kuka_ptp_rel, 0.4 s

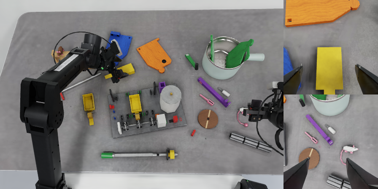R joints -16 54 60 -57 -18 -8, 257 -326 216, 60 10 -79, 1 -99 -12, 50. L joints -11 127 94 -28 32 47, 493 117 48, 28 -58 -76, -91 -42 -1, 70. Camera -1 2 866, 41 4 -91, 2 -100 -3

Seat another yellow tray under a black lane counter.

R: PTP_REL {A1 -0.03, A2 0.08, A3 0.08, A4 -0.02, A5 -0.02, A6 -0.05}
R: GRIP(49.7)
L: PTP_REL {A1 -1.16, A2 2.65, A3 1.01, A4 2.36, A5 0.01, A6 -1.32}
L: GRIP(54.1)
